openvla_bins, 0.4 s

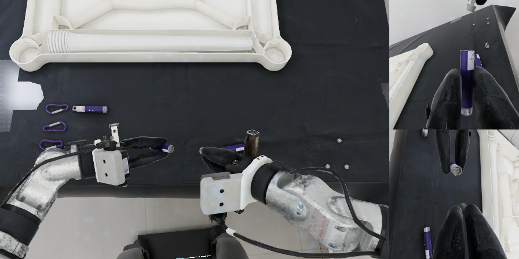R 22 41 565, -68 -29 68, -3 -91 -41, 3. L -59 33 611, 94 -16 29, 12 98 15, 12. Camera 719, 3 -26 -96

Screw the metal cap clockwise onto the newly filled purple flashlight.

126 129 119 157 127 96 0 130 129 131 152 112 160 0
